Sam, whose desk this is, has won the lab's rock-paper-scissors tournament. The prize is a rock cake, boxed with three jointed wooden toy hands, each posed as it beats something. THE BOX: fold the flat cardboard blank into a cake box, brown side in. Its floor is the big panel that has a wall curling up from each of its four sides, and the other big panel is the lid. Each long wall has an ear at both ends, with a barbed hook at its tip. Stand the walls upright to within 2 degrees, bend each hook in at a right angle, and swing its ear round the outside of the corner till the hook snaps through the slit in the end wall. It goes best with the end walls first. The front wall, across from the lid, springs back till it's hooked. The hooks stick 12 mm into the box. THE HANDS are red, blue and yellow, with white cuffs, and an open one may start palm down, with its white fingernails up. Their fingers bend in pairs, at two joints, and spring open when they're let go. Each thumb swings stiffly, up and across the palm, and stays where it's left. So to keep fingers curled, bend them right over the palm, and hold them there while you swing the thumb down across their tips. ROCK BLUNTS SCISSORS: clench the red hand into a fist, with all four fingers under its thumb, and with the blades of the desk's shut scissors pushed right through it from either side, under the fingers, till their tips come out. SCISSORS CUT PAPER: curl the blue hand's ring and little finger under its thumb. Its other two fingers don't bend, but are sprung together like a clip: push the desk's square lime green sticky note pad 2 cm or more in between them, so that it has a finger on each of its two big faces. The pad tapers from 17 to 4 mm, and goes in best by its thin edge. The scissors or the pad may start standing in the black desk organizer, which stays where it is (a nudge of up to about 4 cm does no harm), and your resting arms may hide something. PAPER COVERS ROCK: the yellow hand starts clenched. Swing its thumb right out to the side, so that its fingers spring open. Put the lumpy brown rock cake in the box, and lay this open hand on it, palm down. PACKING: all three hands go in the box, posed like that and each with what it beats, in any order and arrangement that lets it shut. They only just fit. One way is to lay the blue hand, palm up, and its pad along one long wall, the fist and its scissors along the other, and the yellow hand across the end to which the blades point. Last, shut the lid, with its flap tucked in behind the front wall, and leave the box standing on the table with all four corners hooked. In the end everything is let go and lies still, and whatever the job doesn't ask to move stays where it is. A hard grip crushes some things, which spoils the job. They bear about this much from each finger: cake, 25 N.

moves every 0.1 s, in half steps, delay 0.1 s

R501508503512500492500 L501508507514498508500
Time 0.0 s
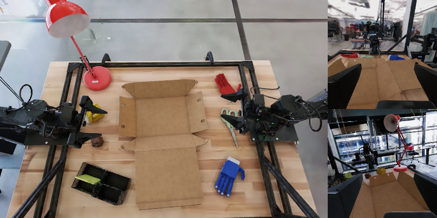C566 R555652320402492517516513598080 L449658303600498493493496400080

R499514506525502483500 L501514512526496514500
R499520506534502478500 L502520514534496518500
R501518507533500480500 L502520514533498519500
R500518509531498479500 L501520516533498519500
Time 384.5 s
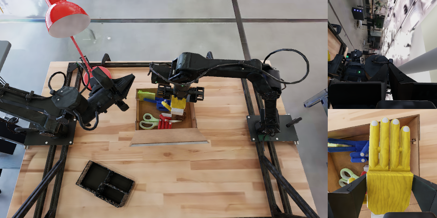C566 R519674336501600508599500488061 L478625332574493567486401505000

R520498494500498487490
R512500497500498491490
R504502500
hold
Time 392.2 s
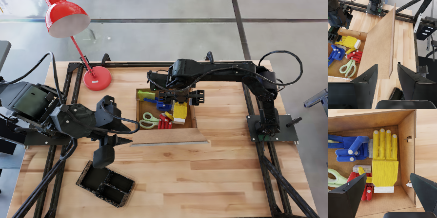C566 R522679334508599508599493491068 L477631284571571501515486402028

R499492502 L500500496503502503500
R499494502 L501502494504504506500
L500502491506506507500
L500502491507506508500
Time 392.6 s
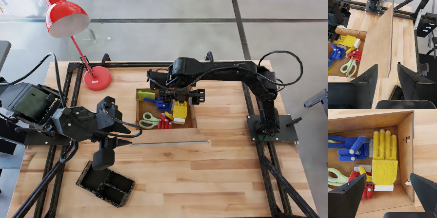C566 R522677334508599508599493491068 L477631282568573501513489401028

L500500491507506508500
L500500491507506508500
L501500489506508505500
L500502491506506505500
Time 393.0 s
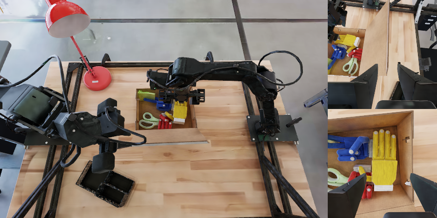C566 R522677334508599508599492491068 L477631281564577501508495400028

L500502496
hold
hold
hold
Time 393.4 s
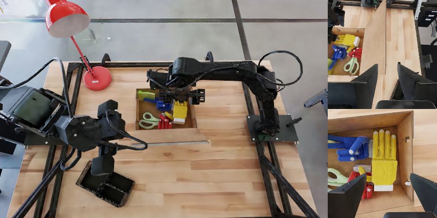C566 R522677334508599508599492491068 L477632280563578502506497400028

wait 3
R495500502502494501500 L509508500
R490502502504488502500 L517516501497500501500
R489500506505484504500 L522522501
R488500508505484504500 L522522501
R489500506503486503500 L520520500498502499500
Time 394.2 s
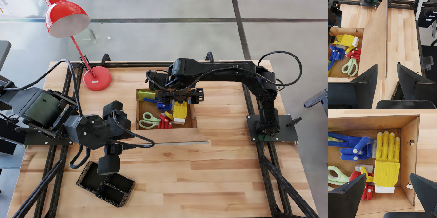C566 R520678335506599511600494499068 L480635280562578501507496400028

R487500505504486506494 L519522502
R484500506504484506494 L520522500
R485502509505482504500 L520524500
R486500507505482504500 L518522499
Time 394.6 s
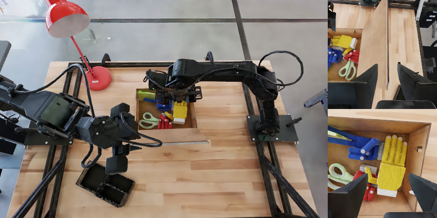C566 R518678336501599514599497510063 L484639280563578500506495400028

R481502509507476508500 L513518500
R475502511508468510500 L512514499
R482498510506478507500 L505506498
R482500510506478507494 L502502501497500501472
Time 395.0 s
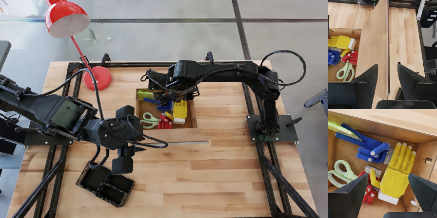C566 R514679338494598517596501527063 L487642280563578500506495400028

R475500511507474508494 L500500500497500501472
R481502509506480507500 L500502500500500500483
R481500509506478507500 L500502500491500500500
R478502510507472508500 L499502502482500501500
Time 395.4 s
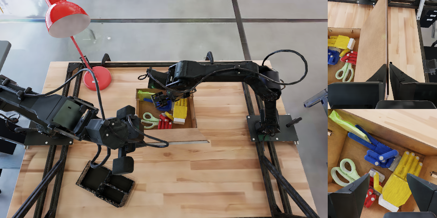C566 R510679339487597519591504541057 L487642280563578499506494400003

R483500508506478507500 L499502502487500500500
R483500508506478507494 L499500502480500500498
R477500512507472508494 L500500504470500499498
R481500507506478507500 L501502503476500500498
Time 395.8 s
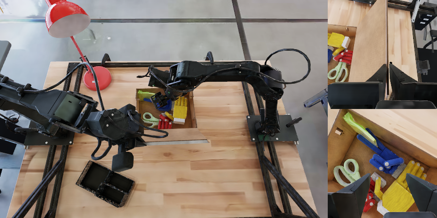C566 R506680341479596520582506556054 L487642280563577489505481402003

R481500507506478507500 L499502502477500498498
R478500510507472508500 L499502502470500499498
R483498508506478507500 L499502502476500500498
R482500510506480507493 L499502502478500501498
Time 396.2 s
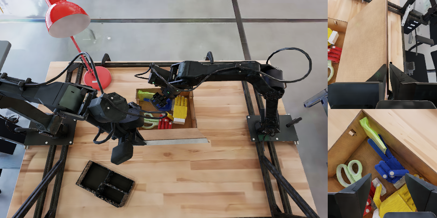C566 R503680343472594520572507569052 L487642281564573476505464407003

R476502509507472508493 L500504504470500499498
R481502507506478505500 L498502504476500500498
R483500508506478507500 L499502502476500500498
R478500510505474509500 L500502504471498500498
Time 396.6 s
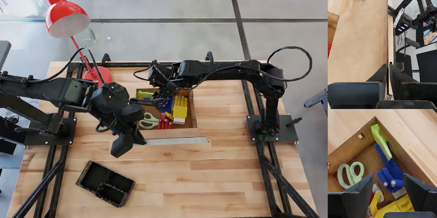C566 R499681345464591518558507581045 L487642281564567462505447415003

R481500507504478506500 L498504504478498501498
R481500507506478507494 L499504502478500501498
R475500511509472509494 L501504503470500499498
R483502508506478505500 L498506504476500500498
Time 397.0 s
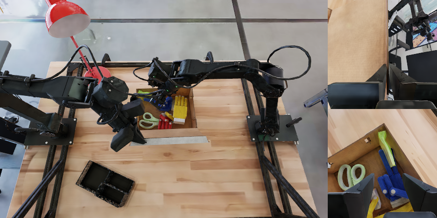C566 R495681346456589514544507590042 L487642282565559452505434425003

R483500508506478507500 L499504502476500500498
R477502507506472507500 L501504503469498501498
R481500507506478507500 L499506502477500503498
R481500507506478507494 L499506502478500501498
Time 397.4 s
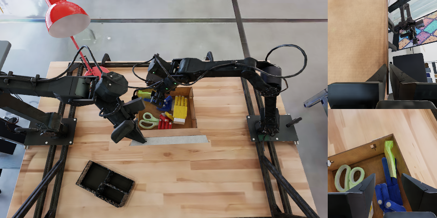C566 R491682348450586509527505596040 L487642282565548441505420440003

R478502510507474508494 L500504504470498499498
R483500508506478507500 L498508504475500502498
R492500503501492503500 L499506502478500501498
L501504503470500499498
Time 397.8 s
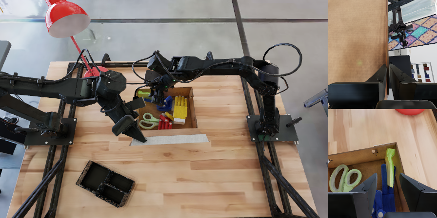C566 R488682350445584505513502599035 L487642283566537435504411454003

L499510502462500502498
L499508502462500502498
L499506502462500500498
L499508502464500501498
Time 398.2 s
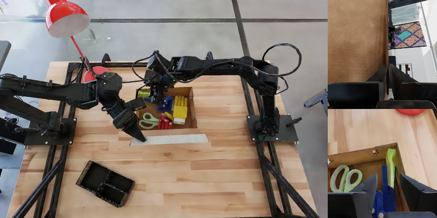C566 R487682350446584505513503599035 L487643283566519428503403477003

L499506502479500502498
L500506500492500503498
L500502500499500502522
L500506500499500502522
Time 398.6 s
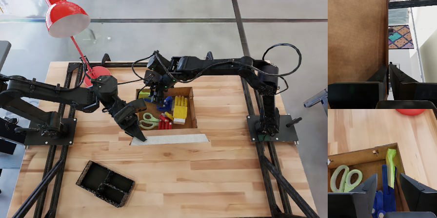C566 R487682350445584505513503599035 L487643283566510426503401489003

L500504500499500502517
hold
hold
hold
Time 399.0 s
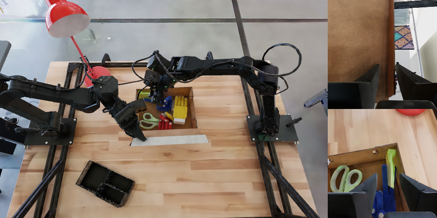C566 R487682350445584505513503599035 L487644283566511426504401490023

hold
L494500508
L486498516
L482498520
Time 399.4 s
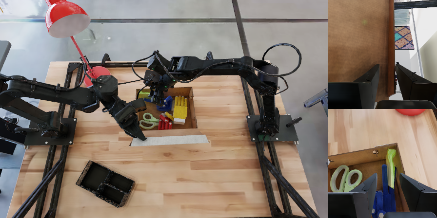C566 R487682350445584505513503599035 L486644284567511426505401490023

L480498519
L481498518
L479498512
L475498506
